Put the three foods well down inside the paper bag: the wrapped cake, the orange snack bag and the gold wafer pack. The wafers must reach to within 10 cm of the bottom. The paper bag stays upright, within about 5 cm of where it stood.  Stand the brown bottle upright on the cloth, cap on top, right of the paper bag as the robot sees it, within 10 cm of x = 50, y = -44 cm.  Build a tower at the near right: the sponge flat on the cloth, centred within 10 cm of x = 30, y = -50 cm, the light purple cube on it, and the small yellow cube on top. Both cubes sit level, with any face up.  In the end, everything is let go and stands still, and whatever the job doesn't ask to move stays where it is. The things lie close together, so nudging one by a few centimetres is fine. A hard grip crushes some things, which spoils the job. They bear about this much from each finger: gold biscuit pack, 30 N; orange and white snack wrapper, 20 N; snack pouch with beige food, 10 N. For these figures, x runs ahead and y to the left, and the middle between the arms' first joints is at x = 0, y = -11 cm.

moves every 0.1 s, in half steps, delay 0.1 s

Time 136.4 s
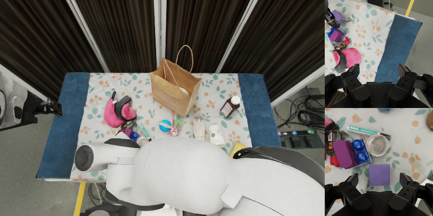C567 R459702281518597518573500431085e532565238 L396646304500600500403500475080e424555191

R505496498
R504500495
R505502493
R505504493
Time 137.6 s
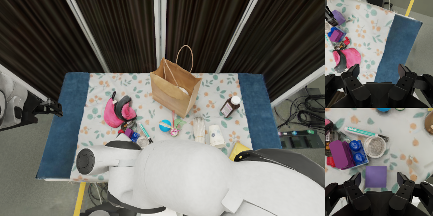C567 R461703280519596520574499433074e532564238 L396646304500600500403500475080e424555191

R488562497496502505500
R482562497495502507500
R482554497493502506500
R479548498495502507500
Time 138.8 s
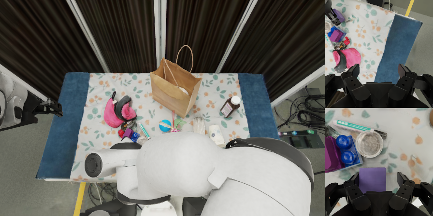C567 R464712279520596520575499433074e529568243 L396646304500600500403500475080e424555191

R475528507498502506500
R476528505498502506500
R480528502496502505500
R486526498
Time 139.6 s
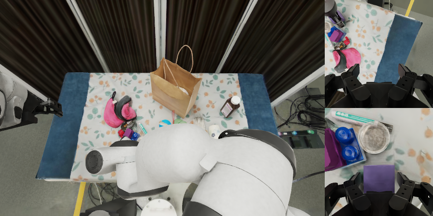C567 R460717280517597518574499432074e528572248 L396646304500600500403500475080e424555191

R502490501
R504490502
R504490500
R504490500
R504490500
R504490500
R504492500
R505494498
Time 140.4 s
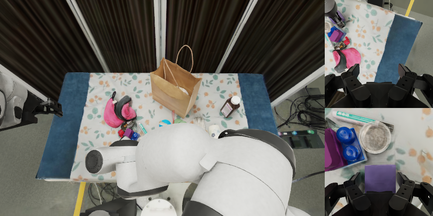C567 R460717280517597518574500432074e528572248 L396646304500600500403500475080e424555191

R506496496
R507498494
R507500494
R504500495
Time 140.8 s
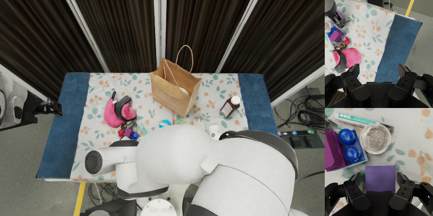C567 R460716280517597519574500433074e528571247 L396646304500600500403500475080e424555191

hold
hold
hold
hold
R500500500500502500460
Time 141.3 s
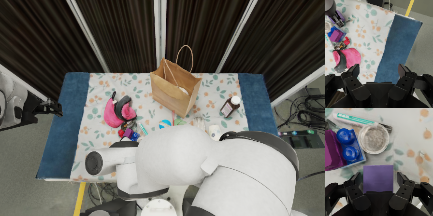C567 R461716280517597519574500433074e528571247 L396646304500600500403500475080e424555191

R500500500500502500460
R500500500500502500460
R500500500498500499460
R500502500498500499460
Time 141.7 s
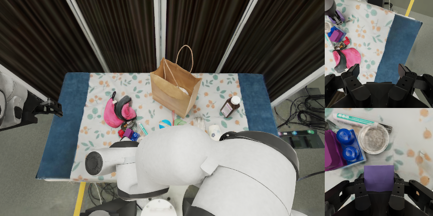C567 R460716280517597519574500433046e528571247 L396646304500600500403500475080e424555191

R500502500498500499460
R500502500498500499460
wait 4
R500454500
R499406502498504499490
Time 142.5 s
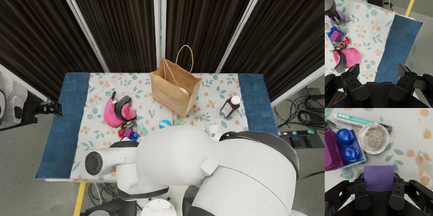C567 R460716280517597519574500432046e528570246 L396646304500600500403500475080e424555191

R508364506503516499490
R520340510507526499490
R542354509510538497490
R561380504509544495490
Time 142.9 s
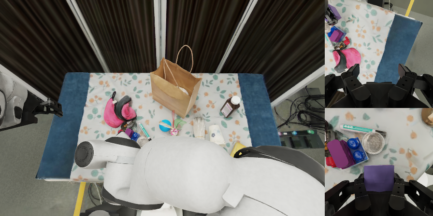C567 R459699280518597513566498425046e532564237 L396646304500600500403500475080e424555191

R579418502509548495490
R588444502506550496490
R592466501505552498490
R592476501505554498490
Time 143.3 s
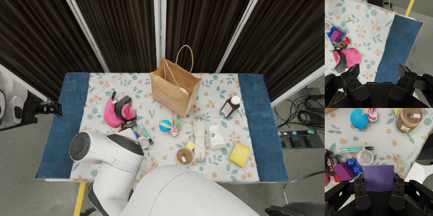C567 R468686280523597509545498411046e535557219 L396646304500600500403500475080e424555191

R592484501505556498490
R592488503505556498490
R592490503505556498490
R592490503507556499490
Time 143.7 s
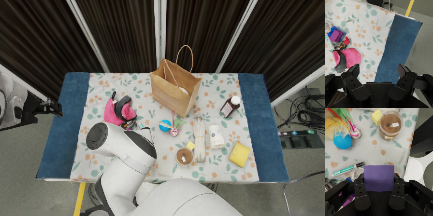C567 R481684279526597502519497402046e536556211 L396646304500600500403500475080e424555191

R590490502507558499490
R591490501507558499490
R591490501507558499490
R591490501505556498490
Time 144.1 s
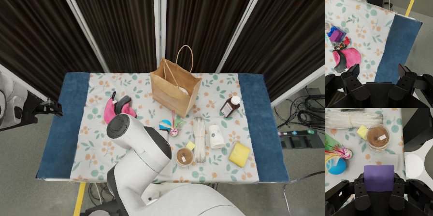C567 R493685280526596495490497401046e537555206 L396646304500600500403500475080e424555191

R591490501505556498490
R589490500505556498490
R587490499506558500490
R587490499506558500490
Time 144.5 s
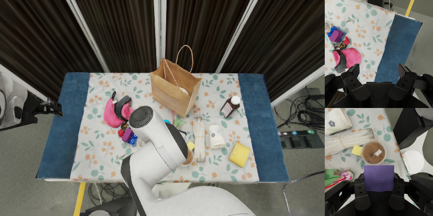C567 R506684280524596488463498407046e538555201 L396646304500600500403500475080e424555191

R587490499505558498490
R587490499505558498490
R585490498505556498490
R585492498504556500490
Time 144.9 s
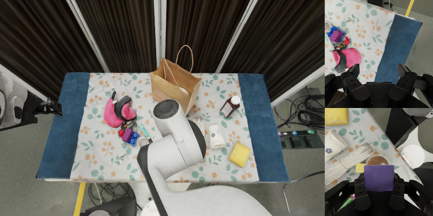C567 R519684280520596482438498422046e539555198 L396646304500600500403500475080e424555191

R585492498504558500490
R586492496503558499490
R583494497503558497490
R581496497503558497490
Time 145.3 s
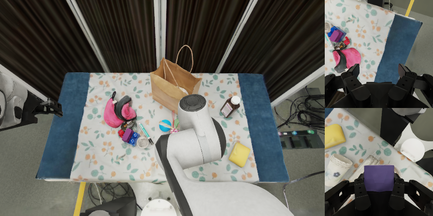C567 R532684280515596477418499442046e539555198 L396646304500600500403500475080e424555191

R581500497503558497490
R580502496503558499490
R580506496504558500490
R579508498504558500490
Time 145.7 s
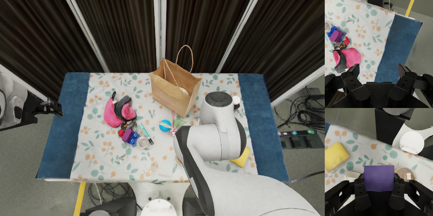C567 R544685280509596474405500468046e540555199 L396646304500600500403500475080e424555191

R578514500504558500490
R576518503504556500490
R576526505504556500490
R573532506504558500490
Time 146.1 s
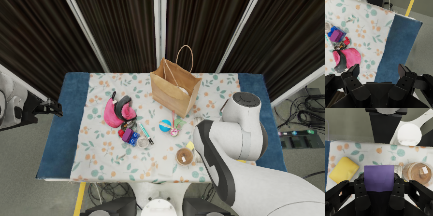C567 R557686278502596473400501496046e541555200 L396646304500600500403500475080e424555191

R572540510502558501490
R571548512501558503490
R575554513501556503490
R579556513501552503490
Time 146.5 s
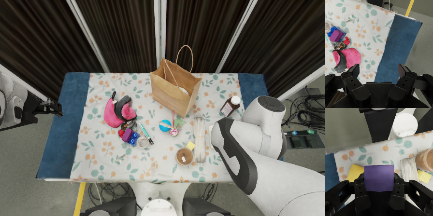C567 R568689278495597475403501524046e543554204 L396646304500600500403500475080e424555191

R567550515499542502490
R563546515499530502490
R557540519500520500490
R553534519498514499490
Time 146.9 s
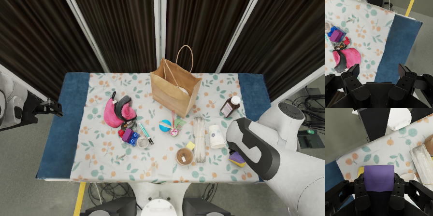C567 R577695277488597477410500544046e549554210 L396646304500600500403500475080e424555191

R549530518499510497490
R544528518499506497490
R543526517
R539524516497504497490
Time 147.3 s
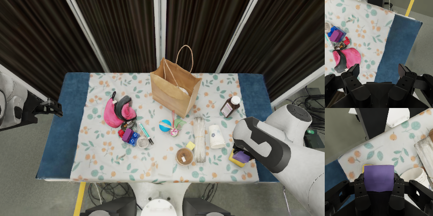C567 R582698278486597478413499548046e553555214 L396646304500600500403500475080e424555191

R537522515
R538522513
R538524513499504497490
R533522514
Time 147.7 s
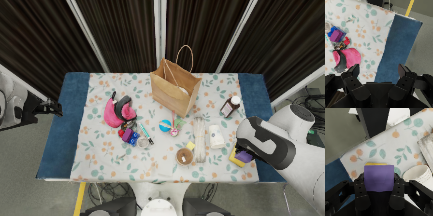C567 R585699278486596478413499550046e555555216 L396646304500600500403500475080e424555191

R530520512
R523518512
R521516513
R521514513
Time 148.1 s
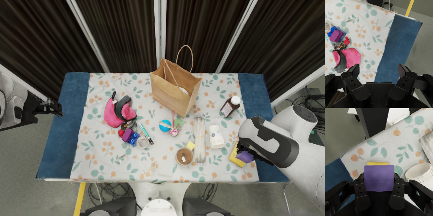C567 R586700278485596478414498551046e557555217 L396646304500600500403500475080e424555191

R521514513
R517514511
R510512508
R502508505
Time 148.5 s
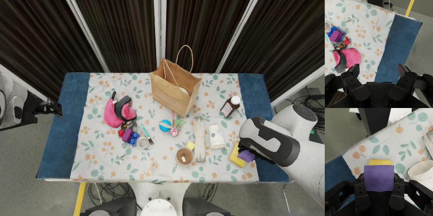C567 R589701279486597478414500551046e558556219 L396646304500600500403500475080e424555191

hold
hold
R498494499
R498494499
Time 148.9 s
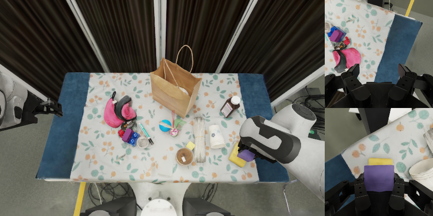C567 R589702280486596477414500551046e560556221 L396646304500600500403500475080e424555191

R496494498
R499494497
R499494497
R500494496
R502494496
R502494496
R501504498
R498514499
R497520501501502498490
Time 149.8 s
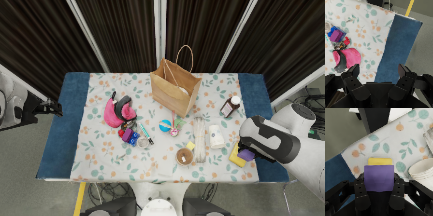C567 R589702280486596478414500551046e560556221 L396646304500600500403500475080e424555191

R496522498
R496526498
R494532498
R496536500
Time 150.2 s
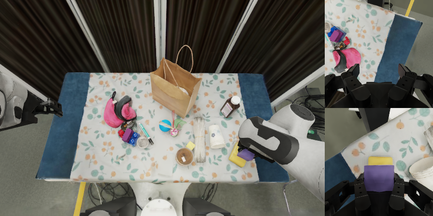C567 R589703281488597478414501552046e560556221 L396646304500600500403500475080e424555191

R496540500
R495540502497502501490
R496534500
R494528500
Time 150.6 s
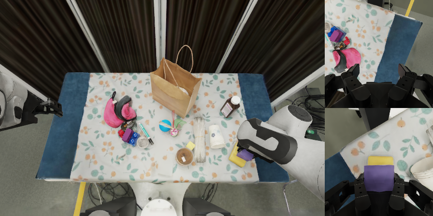C567 R589705281489597479415501552046e561557222 L396646304500600500403500475080e424555191

R496524500
R496520500
R497520501
R497520501
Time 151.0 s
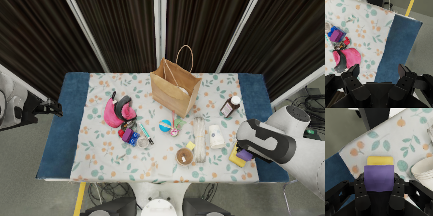C567 R589706281489597478415502552046e562557223 L396646304500600500403500475080e424555191

R497516501
R499508502
R500502504
R504496506
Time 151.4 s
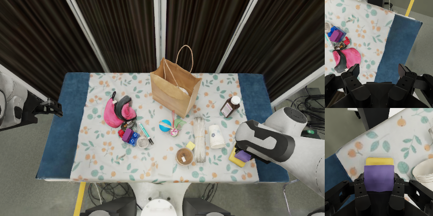C567 R588709280487597478415501552046e564558225 L396646304500600500403500475080e424555191

R504494506
R503494503
R500496500
R499498497
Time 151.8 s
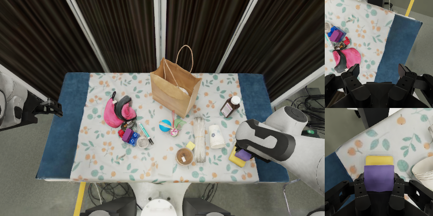C567 R589708281488597478415501552046e564558225 L396646304500600500403500475080e424555191

R500498496
R500498496
R500498496
R500498496
R499498497499500502524
R499498497500500500524
R500498500500500500524
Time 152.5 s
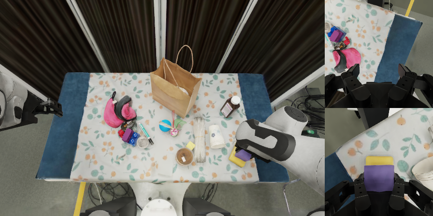C567 R589708281487597478415501552049e564558225 L396646304500600500403500475080e424555191

R500498500500500500518
R500498500500500500506
hold
hold
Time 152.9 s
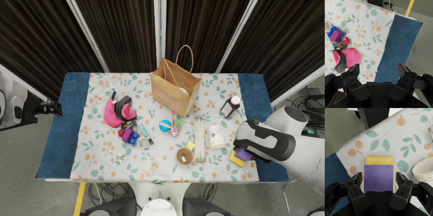C567 R589708281487597478415501552070e564558225 L396646304500600500403500475080e424555191

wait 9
R500450500
R498402499
R470406505505500498500
R436424513510502496500
R404458512512500496500
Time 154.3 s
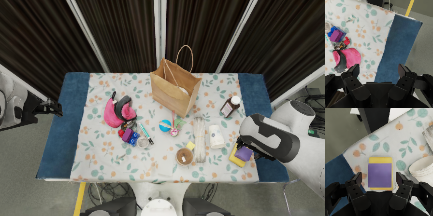C567 R589699282488596476415502553070e559556220 L396646304500600500403500475080e424555191

R408486503510500497500
R406502498510504497500
R409506501512506496500
R404506506518506494500
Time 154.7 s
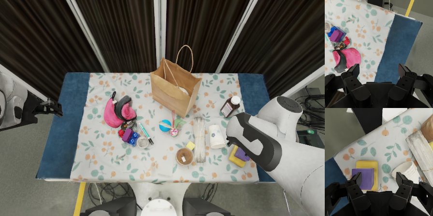C567 R576695284490597479415502552070e551555214 L396646304500600500403500475080e424555191

R420504504516506493500
R419504503516506493500
R416504504516506492500
R408506508518506492500
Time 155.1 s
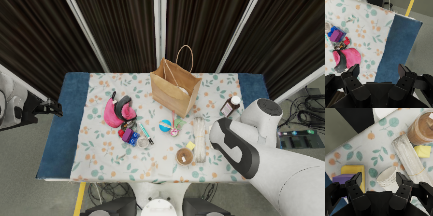C567 R564696286492598484416502554070e547554211 L396646304500600500403500475080e424555191

R425506504516506493500
R424508501516506493500
R423510503516508492500
R418512505518508492500e456504480
